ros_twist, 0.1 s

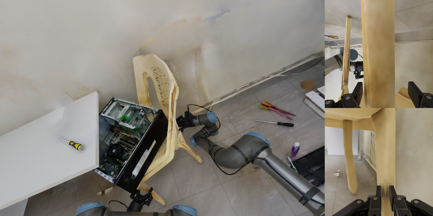R 797 277 280, 18 98 -11, 98 -17 9, 17. L 390 486 264, 87 -45 -19, 44 89 -9, 76. Camera -2 -10 1349, 66 24 -71, -5 -93 -35

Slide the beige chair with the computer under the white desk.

right_twist: {linear: {x: -0.001, y: 0.008, z: -0.002}, angular: {x: 0.00, y: 0.00, z: 0.00}}
right_gripper: {position: 0.016}
left_twist: {linear: {x: -0.003, y: 0.010, z: 0.004}, angular: {x: 0.00, y: 0.00, z: 0.00}}
left_gripper: {position: 0.076}
